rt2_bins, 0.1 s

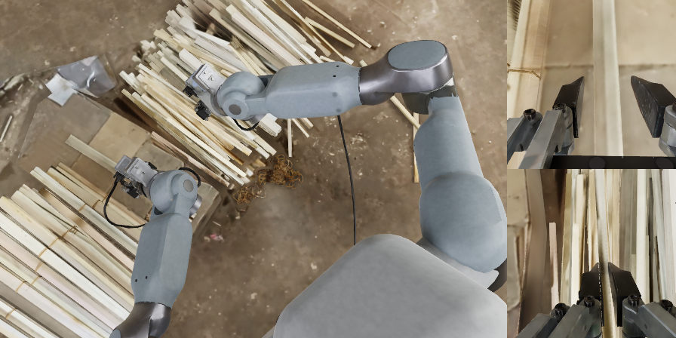R 610 -172 194, 48 11 -87, 22 -98 0, 8. L 604 77 129, 60 18 -78, 29 -96 0, 41. Camera 117 66 1437, 21 -18 -96, -65 -76 0

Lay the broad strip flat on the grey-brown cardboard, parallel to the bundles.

0 128 128 128 128 128 128 255 127 130 135 128 128 128 151
